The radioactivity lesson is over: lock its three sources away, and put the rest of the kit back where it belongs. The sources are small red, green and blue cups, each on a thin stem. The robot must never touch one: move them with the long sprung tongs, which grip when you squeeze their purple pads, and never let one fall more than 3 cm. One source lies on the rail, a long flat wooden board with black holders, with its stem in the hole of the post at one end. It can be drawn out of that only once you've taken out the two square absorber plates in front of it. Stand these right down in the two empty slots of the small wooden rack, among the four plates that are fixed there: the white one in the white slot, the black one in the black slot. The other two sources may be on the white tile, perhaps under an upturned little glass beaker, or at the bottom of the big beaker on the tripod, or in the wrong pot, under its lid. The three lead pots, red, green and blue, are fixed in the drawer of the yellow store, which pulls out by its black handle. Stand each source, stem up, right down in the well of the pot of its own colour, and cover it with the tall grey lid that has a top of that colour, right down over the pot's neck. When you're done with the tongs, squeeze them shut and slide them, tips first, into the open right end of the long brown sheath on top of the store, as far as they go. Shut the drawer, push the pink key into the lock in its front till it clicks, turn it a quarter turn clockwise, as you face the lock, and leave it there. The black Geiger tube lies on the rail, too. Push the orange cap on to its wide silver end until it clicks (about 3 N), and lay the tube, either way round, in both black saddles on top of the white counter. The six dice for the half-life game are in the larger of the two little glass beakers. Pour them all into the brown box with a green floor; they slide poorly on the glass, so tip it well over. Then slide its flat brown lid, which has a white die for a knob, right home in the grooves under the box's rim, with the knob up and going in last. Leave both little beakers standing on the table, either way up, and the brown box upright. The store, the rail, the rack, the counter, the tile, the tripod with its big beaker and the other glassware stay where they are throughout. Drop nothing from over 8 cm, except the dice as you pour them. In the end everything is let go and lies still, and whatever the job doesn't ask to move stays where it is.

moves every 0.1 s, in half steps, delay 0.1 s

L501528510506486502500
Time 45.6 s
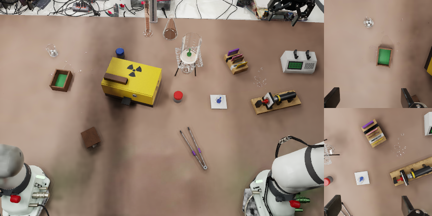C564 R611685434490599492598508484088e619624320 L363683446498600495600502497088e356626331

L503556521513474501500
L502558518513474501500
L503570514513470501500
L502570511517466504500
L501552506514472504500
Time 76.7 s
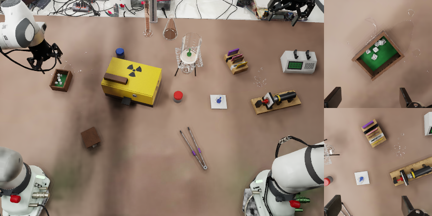C564 R611685434490599492598508484088e619624320 L371758430509599489576500565085e358628335

hold
L515502474498502499500
L531508449497504498500
L545512424493504496500
L551512407494506494500
L552508398494506494500
L549502396496506495500
L548502397497504493500
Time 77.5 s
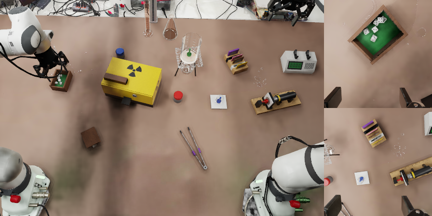C564 R611685434490599492598508484088e619624320 L379761419512598483578501562085e358627333

L548502397497504493500
L545504401497504493500
L545506401498504496500
L545506401498504496500
L545508401499504494500
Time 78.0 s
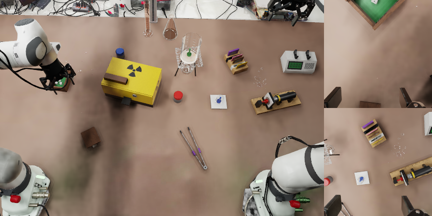C564 R611685434490599492598508484088e619624320 L389763403515596477580501560085e359625326

L545508401499504494500
L543508401499504494500
L541508403498504496500
L541506403498504496500
L541508403498506496500
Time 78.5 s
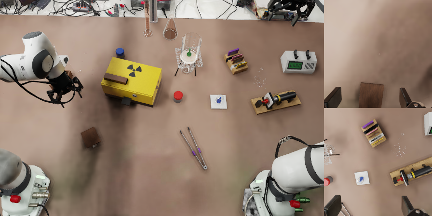C564 R611685434490599492598508484088e619624320 L399766387518594472582501557085e360624321

L540508405499504494500
L540508405499504494500
L539510404500504496500
L534508410499504497500
L521506430
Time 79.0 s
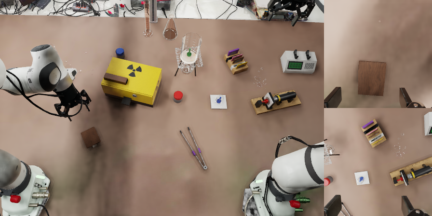C564 R611685434490599492598508484088e619624320 L409769372521592466584501555085e361623317

L515504440501504498500
L511502450
L510502452
L508502455503502499500
L504502460
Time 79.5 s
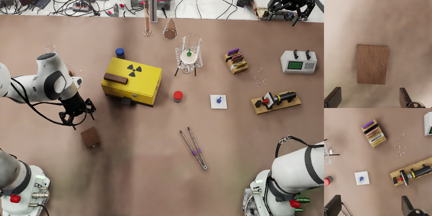C564 R611685434490599492598508484088e619624320 L414770362522590463585501553085e362623315

L500500467
L500500471
L500500471506500499500
L500500471
L497500472
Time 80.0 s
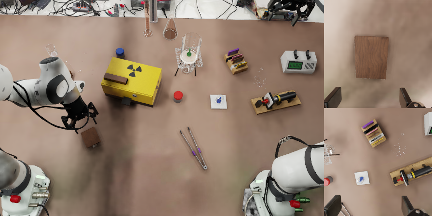C564 R611685434490599492598508484088e619624320 L417771358522590462585501552085e362623314

L494498477
L490496482
L487496487
L486496489
L486496489
